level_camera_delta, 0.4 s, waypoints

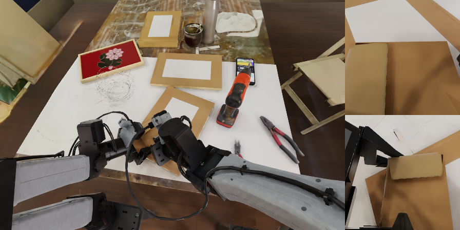R -87 476 199, -61 60 52, 76 25 60, 0. L -127 525 228, 72 49 49, 56 -1 -83, 91. Camera 568, -6 85 52, 100 7 0

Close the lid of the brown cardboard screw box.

R509470496503501503500 L500502498499500501497
